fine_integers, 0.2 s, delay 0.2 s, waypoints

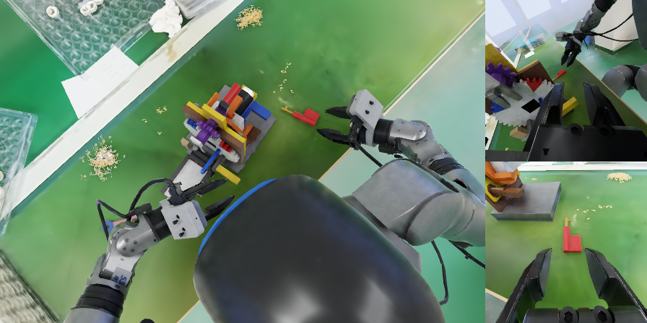R 133 -262 36, 80 35 -50, 33 -94 -13, 43. L 162 -13 145, -26 -94 -24, -89 33 -32, 25. Camera 91 14 765, 14 -13 -98, -69 -72 0
13328,-26242,3591,-24780,-3230,-13940,4333,16153,-1276,14469,9172,-17481,11266,2502

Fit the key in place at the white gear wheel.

14377,-26334,2471,-24903,-3295,-13872,4286,16130,-1255,14458,9272,-17441,11259,2486
